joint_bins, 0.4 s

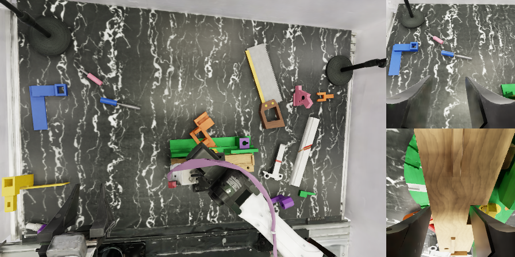R joints 46 132 114 -76 -8 -48, 288 -12 49, -14 4 -99, 99 7 -14, 52. L joints -1 45 46 -16 -2 0, 304 303 267, 97 1 -26, 1 -100 0, 43. Camera 458 179 723, -6 -18 -98, 2 -98 18

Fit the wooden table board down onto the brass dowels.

125 121 117 138 122 127 141 128 128 128 128 128 128 122
